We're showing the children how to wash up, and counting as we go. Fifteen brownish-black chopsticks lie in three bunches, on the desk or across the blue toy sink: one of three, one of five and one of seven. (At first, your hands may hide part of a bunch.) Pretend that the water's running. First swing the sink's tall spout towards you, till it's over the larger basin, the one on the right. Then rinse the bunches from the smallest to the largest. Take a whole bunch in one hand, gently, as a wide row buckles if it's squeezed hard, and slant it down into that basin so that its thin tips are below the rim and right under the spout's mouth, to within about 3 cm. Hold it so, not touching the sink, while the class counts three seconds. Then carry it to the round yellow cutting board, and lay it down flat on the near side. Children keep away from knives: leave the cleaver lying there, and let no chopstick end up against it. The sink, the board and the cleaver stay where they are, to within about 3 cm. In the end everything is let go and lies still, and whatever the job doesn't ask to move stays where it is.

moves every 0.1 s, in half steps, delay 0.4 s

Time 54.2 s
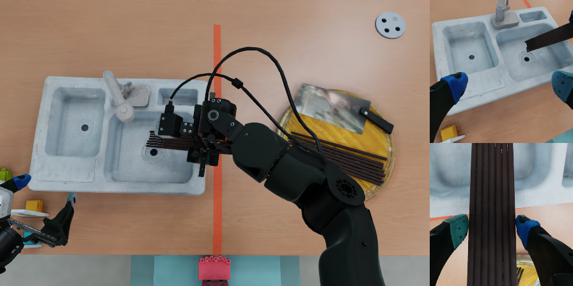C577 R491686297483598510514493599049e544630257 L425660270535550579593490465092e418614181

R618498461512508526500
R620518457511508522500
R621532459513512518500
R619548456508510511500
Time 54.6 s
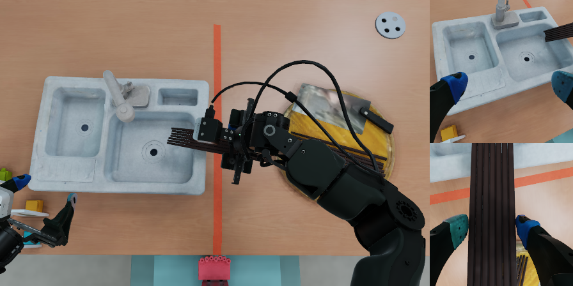C577 R508683294470594518522489597049e564630248 L425660270535550579593490465092e418614181

R617558457506510508500
R620562465502510506500
R626566465500510503500
R619566470497508502500
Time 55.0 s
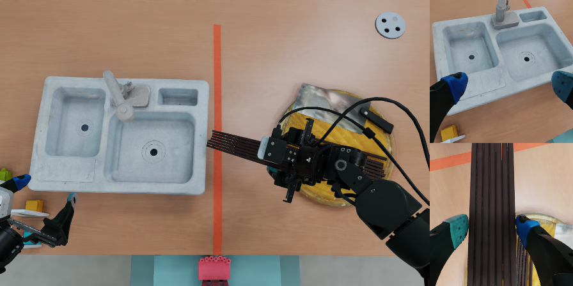C577 R532686287457585530530483594049e583625230 L425660270535550579593490465092e418614181

R615564471494506505500
R591554479492504503500
R565548485492504503500
R530532498495502504500
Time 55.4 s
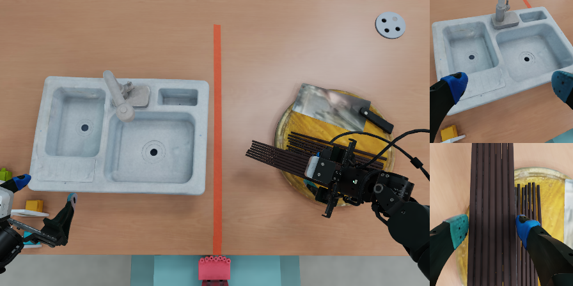C577 R554697282453581536535480591049e587621223 L425660270535550579593490465092e418614181

R513524501
R501514502
R498510501
R500506500500502500514
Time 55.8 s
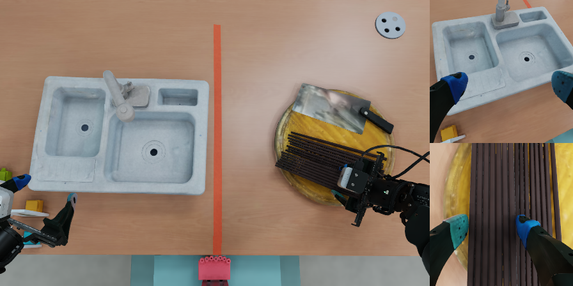C577 R570707278452581533537485592049e584626225 L425660270535550579593490465092e418614181

R499502498500502500508
hold
hold
hold
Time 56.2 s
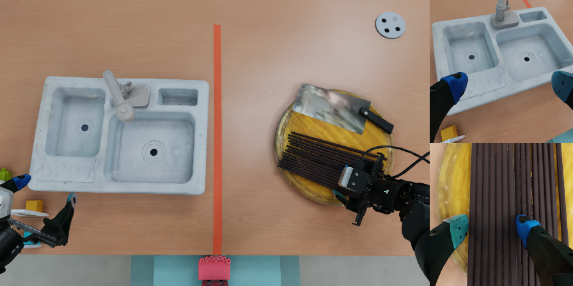C577 R571710278452581533538486591051e582628227 L425660270535550579593490465092e418614181

hold
hold
hold
hold
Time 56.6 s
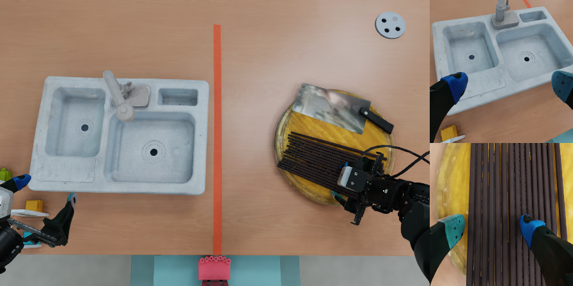C577 R571710278452581533538486591057e582628227 L425660270535550579593490465092e418614181

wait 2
R500486500
R500470500
R498436497510504497512
R493412490518508494512
R484400485517508493530
R478402484515506494524
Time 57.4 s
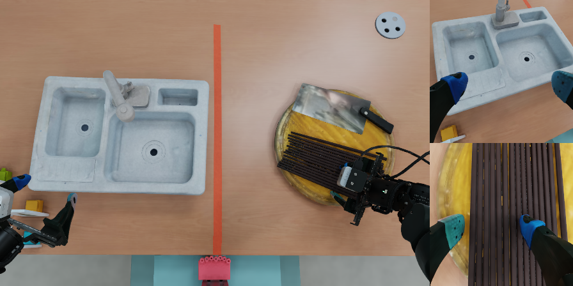C577 R571708278452581533539486591057e584626226 L425660270535550579593490465092e418614181

R481426487512504496513
R487450489506502495500
R492478493
R496492498
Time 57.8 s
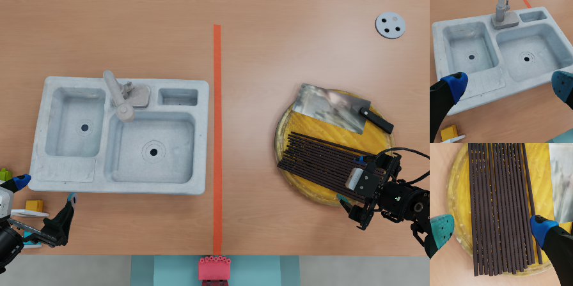C577 R571691277459579546545474586085e591612217 L425660270535550579593490465092e418614181

hold
hold
hold
hold
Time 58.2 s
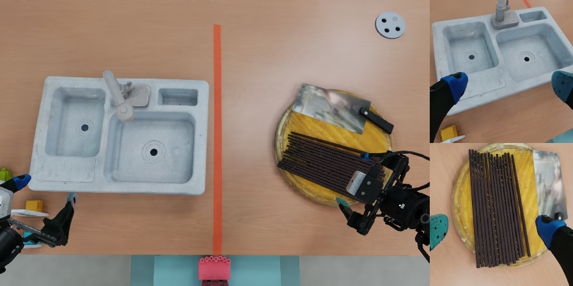C577 R568682276462578550545469583091e593602214 L425660270535550579593490465092e418614181

hold
hold
hold
hold
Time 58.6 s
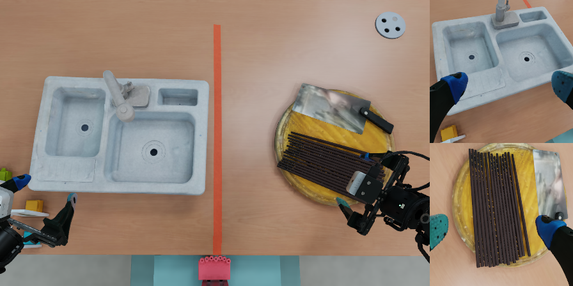C577 R568683276462578550545469583091e593602214 L425660270535550579593490465092e418614181

hold
hold
hold
hold
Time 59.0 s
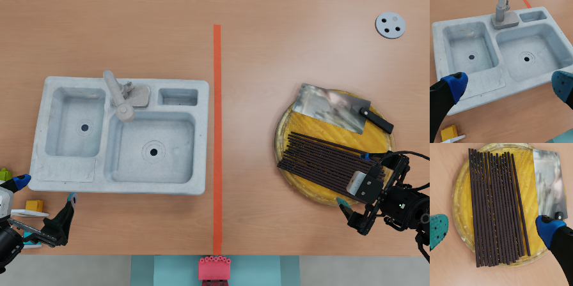C577 R568682276462578550545469583091e593602214 L425660270535550579593490465092e418614181

hold
hold
hold
hold
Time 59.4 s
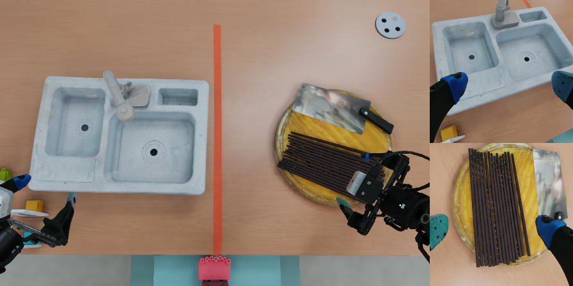C577 R568682276462578550545469583091e593602214 L425660270535550579593490465092e418614181

done
